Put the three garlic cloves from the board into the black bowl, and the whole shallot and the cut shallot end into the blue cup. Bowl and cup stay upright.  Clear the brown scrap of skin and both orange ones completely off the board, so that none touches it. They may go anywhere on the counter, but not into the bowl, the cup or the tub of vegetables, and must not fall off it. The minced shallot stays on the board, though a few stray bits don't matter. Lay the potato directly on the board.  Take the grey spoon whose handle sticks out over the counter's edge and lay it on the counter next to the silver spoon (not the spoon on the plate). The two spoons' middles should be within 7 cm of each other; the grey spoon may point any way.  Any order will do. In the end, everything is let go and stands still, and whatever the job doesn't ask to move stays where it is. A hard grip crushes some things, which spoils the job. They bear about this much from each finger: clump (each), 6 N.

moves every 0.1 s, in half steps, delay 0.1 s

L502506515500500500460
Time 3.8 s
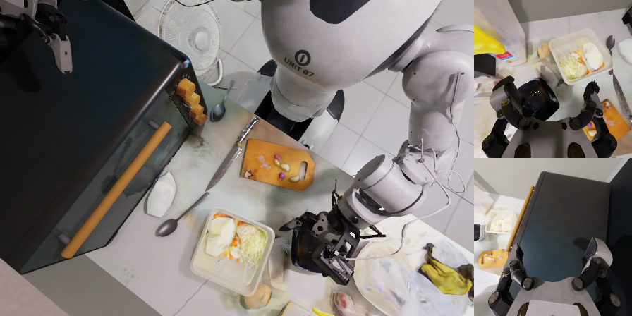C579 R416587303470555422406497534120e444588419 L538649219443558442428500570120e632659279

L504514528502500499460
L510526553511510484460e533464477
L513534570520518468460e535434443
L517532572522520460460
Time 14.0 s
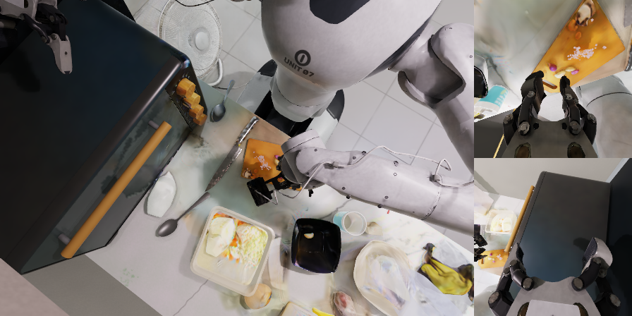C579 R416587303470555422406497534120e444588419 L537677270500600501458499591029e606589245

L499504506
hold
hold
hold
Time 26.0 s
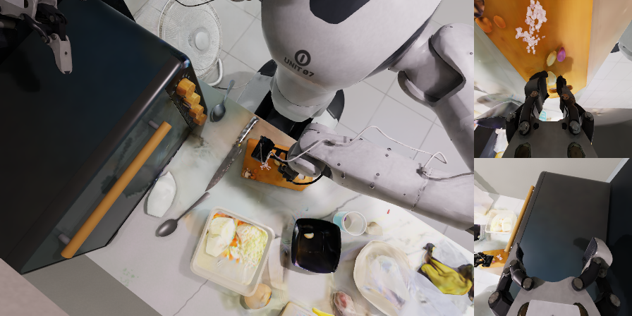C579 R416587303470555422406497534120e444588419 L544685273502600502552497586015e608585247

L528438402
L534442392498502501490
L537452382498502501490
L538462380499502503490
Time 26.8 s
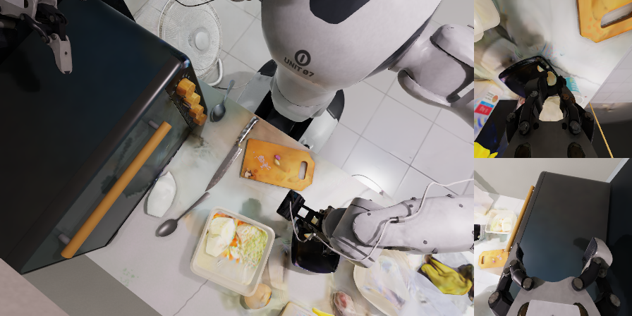C579 R416587303470555422406497534120e444588419 L557671229501600500558499582015e629585251

L527552438
L520560457502500499490
L512558478
L507552489
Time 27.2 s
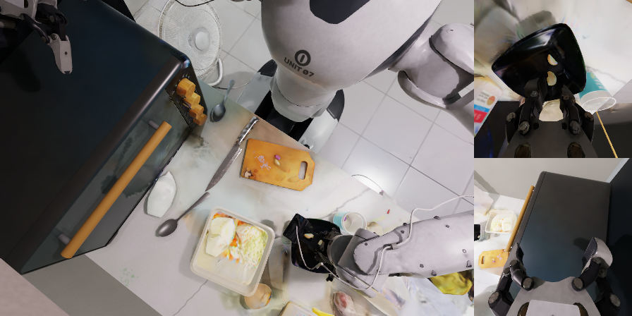C579 R416587303470555422406497534120e444588419 L562682219501600501558499582015e629590250

L502538499
L501526502
L500512500
L500504500
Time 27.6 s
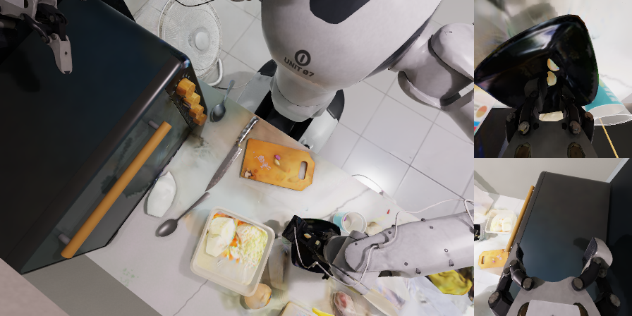C579 R416587303470555422406497534120e444588419 L562688219502600501558498582015e628592249

hold
hold
L498500501500500500514
L498500501500500500514
L500500500500500500512
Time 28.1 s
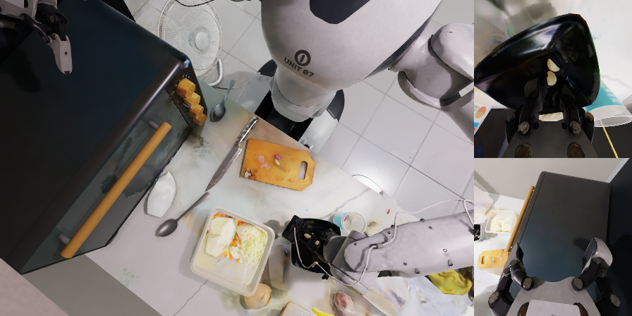C579 R416587303470555422406497534120e444588419 L562688219501600501558498582026e627593249

hold
hold
hold
hold
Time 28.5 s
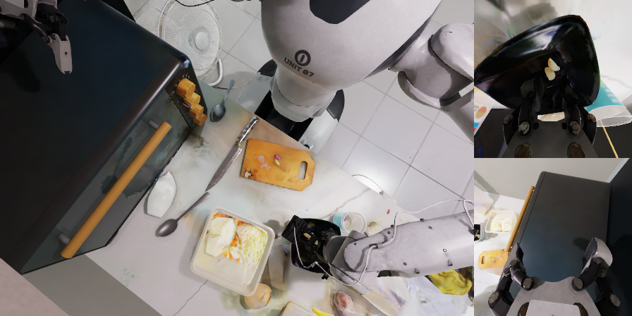C579 R416587303470555422406497534120e444588419 L562688219502600501558498582028e628592249

L499480503
L498458504
L485426526499508503500
L476406548502514503500
L458418580504522507500
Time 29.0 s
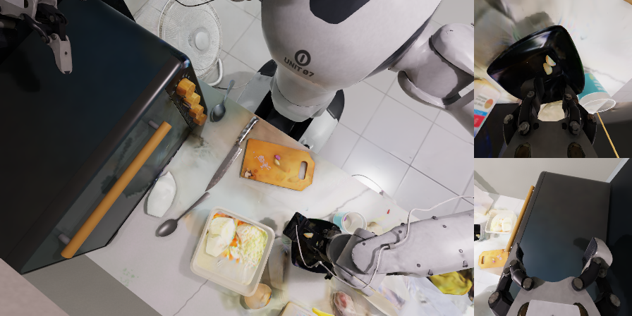C579 R416587303470555422406497534120e444588419 L560676225501600503561497579028e629588250

L448438598503528508500
L444468618504530507500
L442484621506530506500
L444504625508532505500
